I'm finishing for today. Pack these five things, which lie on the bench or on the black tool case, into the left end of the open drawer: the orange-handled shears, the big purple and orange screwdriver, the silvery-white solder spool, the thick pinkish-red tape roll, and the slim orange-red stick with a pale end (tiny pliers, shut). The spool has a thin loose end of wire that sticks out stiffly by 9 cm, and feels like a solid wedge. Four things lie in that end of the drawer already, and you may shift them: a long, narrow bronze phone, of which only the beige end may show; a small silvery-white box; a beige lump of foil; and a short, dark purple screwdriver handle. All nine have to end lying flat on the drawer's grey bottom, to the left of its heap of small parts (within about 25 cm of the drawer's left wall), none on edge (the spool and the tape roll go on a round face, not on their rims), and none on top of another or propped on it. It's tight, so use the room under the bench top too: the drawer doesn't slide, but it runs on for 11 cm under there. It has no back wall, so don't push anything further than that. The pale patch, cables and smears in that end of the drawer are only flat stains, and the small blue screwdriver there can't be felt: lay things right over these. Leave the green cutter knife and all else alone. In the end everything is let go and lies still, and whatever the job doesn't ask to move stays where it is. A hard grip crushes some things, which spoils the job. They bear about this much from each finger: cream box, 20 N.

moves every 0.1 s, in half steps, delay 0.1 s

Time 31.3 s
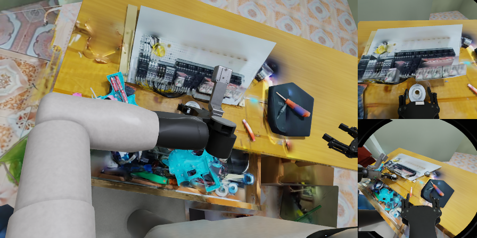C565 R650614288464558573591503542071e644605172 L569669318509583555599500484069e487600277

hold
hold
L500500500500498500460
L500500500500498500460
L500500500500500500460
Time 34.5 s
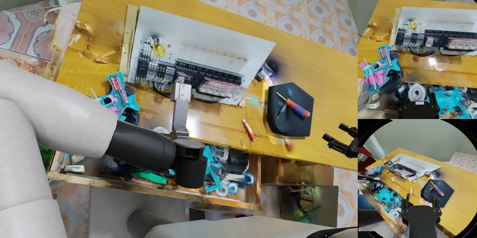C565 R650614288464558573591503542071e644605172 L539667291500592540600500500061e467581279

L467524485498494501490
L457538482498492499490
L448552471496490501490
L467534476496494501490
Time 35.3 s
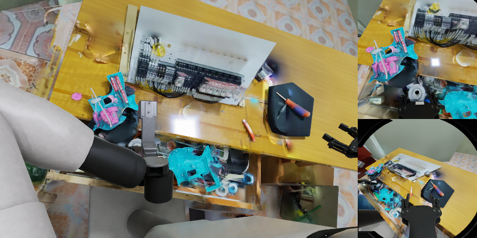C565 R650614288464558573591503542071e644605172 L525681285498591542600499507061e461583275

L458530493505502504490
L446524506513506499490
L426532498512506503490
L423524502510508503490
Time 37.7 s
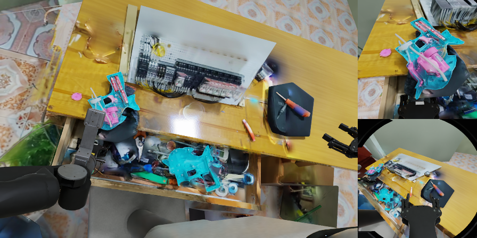C565 R650614288464558573591503542071e644605172 L494698292511583554598500480061e431587244

L500500500500500500509
L500502500500500500507
hold
hold
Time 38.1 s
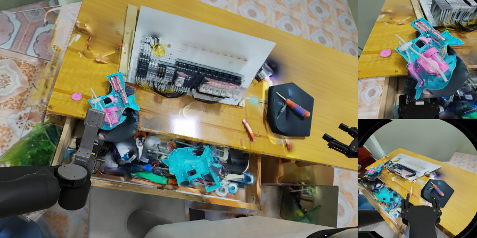C565 R650614288464558573591503542071e644605172 L494698292511583555598500480068e431586243

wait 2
L495478486495506503500
L490458475489510503500
L488450482482518503500
L488452491479522507500e473456455
L489452503481524507500e481466464
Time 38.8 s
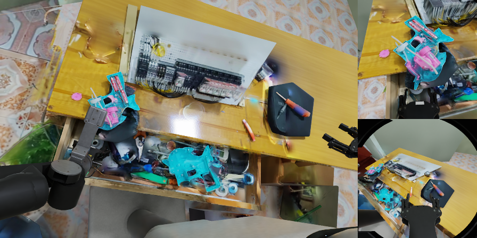C565 R650614288464558573591503542071e644605172 L492692286514589543595500469068e427580239

L494456507481524507500
L492456514483526510500
L497454520483528510500
L494452529487528509500
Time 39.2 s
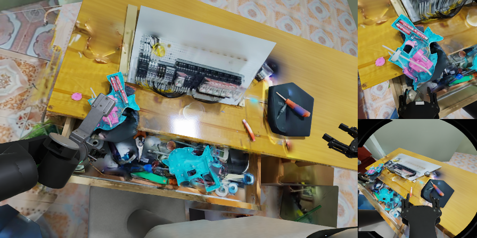C565 R650614288464558573591503542071e644605172 L491684285515596525587500451068e425574235

L491452539492530508500
L477452546496532505500
L467448551501534502500
L442444538510528494500
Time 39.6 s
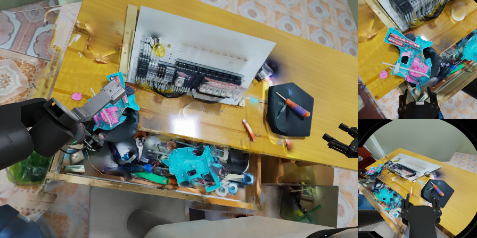C565 R650614288464558573591503542071e644605172 L488675291515598515572499431068e425569235

L425442523514524485500
L414446505516518480500
L411446500519514476500
L431460495514506481500
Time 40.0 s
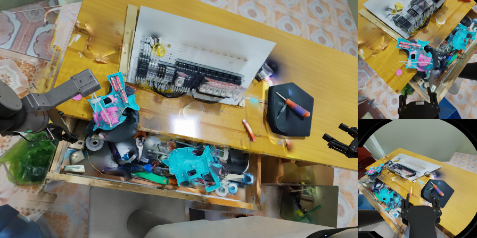C565 R650614288464558573591503542071e644605172 L475664294530593520556499417068e422567217

L451474497509500488500
L471480500508502492500
L475484499506502493500
L481488501504502495500
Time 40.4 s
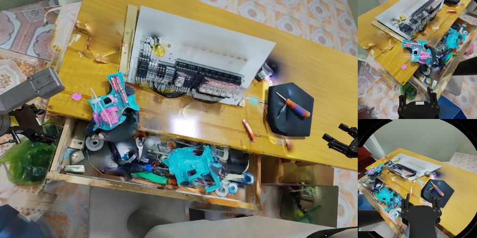C565 R650614288464558573591503542071e644605172 L466659293539589524554499416068e422570203

L483490502503500497500
L485490502505500497500
L487490503505500495500
L485490502e502492492
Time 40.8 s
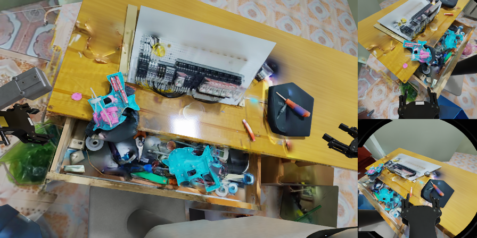C565 R650614288464558573591503542071e644605172 L463658292542587526552500415068e422570200

L487490501503500497500e501492496
L493498496
L497500497
hold
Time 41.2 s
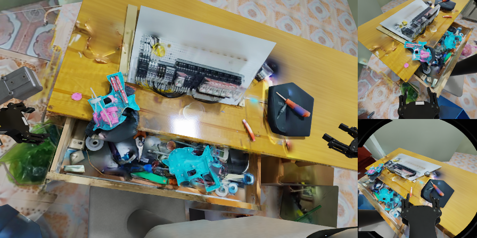C565 R650614288464558573591503542071e644604172 L461656293544586527552500415068e423569199

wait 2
R499502504500498500500e503498503
R492508512499492502500e516496511
R484516527500484506500e531490523
R477524539499478510500e546484536
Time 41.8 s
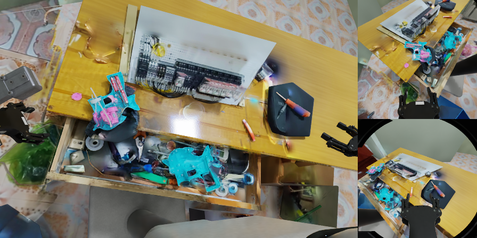C565 R649615290461558571589504546071e646604173 L461656293544586527552500415068e423569199

R475536547497474512500e560476547
R471546552495470511500e567470560
R471560554491470510500e570462571
R476572551488470507500e569454581
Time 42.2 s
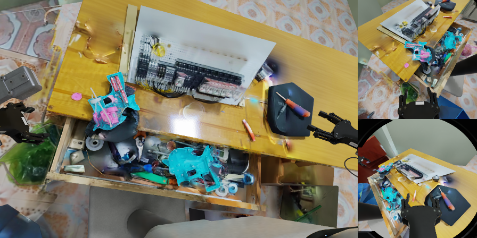C565 R643622299443555561578512562071e657598183 L461656293544586527552500415068e423569199

R484584543485472502500e566444591
R500592537482474497500e558436597
R519598530480478490500e551432603
R543594524481482485500e538426604
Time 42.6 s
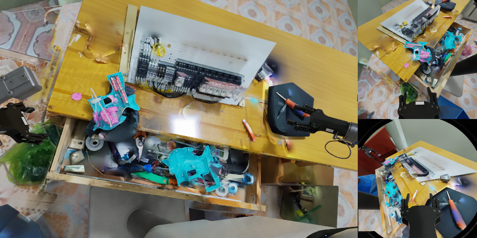C565 R641639308432560543564520574071e670587201 L461656293544586527552500415068e423569199

R566584518484486477500e526424602
R589570514485488471500e514422599
R606548515488490468500e503424594
R619524518492492462500e496428584
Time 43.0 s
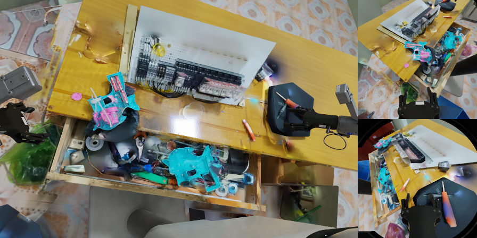C565 R655654312439573530560517578071e675573221 L461656293544586527552500415068e423569199

R614512515494492463500e488438573
R609488519499494466500e486444560
R595472524502494469500e484452550
R571474520501494475500e486464538
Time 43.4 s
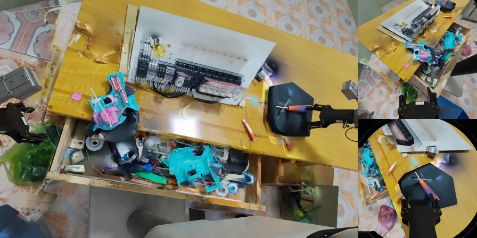C565 R677655315457586525558505581071e673561235 L461656293544586527552500415068e423569199

R542482514500496485500e492480523
R515492504e495492509
R504500499
hold
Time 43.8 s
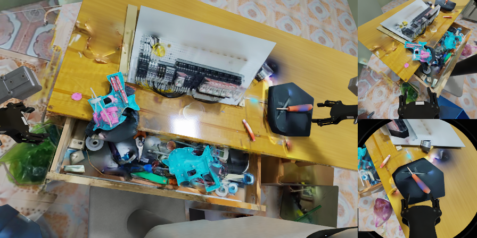C565 R684652317464590525557500582071e671557240 L461656293544586527552500415068e423569199

hold
hold
hold
R501498504501486496500
R504496509501472490500
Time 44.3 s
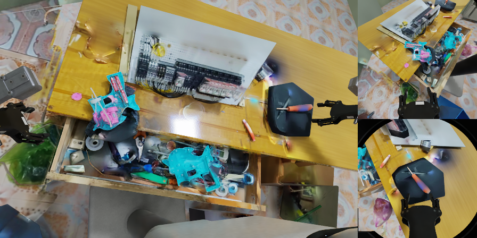C565 R684652317464590524555500584071e671556241 L461656293544586527552500415068e423569199

R506498510499468487500
R506500508499466487500
R509502507501466488500
R508502508501468488500
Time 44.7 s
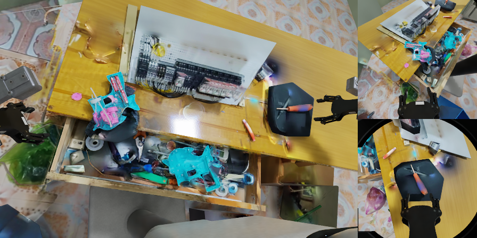C565 R685651320466592517534495594071e668556248 L461656293544586527552500415068e423569199

R506502508501468488500
R506502510503466488500
R506502510505468489500
R506504510505468489500
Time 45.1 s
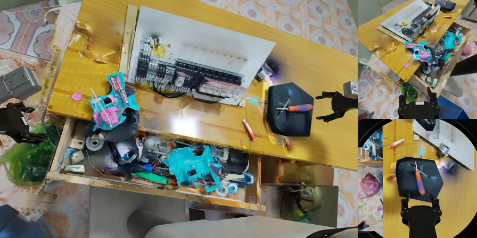C565 R686651322470595512509490599071e665557254 L461656293544586527552500415068e423569199

R501514511505468491490
R499524512505470491490e491522518
R498520506502482494494e498518506
R494518507502494501482
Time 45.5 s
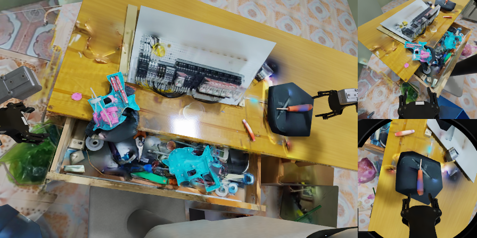C565 R686654324474596509487487598062e663559258 L461656293544586527552500415068e423569199

R498526499500498500483
R494532498501500498489
R491532502
R492526498498498499500
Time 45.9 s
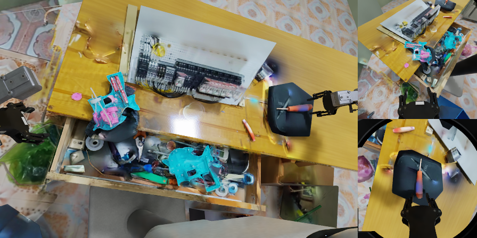C565 R685658325474596511485485598045e662561259 L461656293544586527552500415068e423569199

R494526498
R493526502
R494524500
R498512499
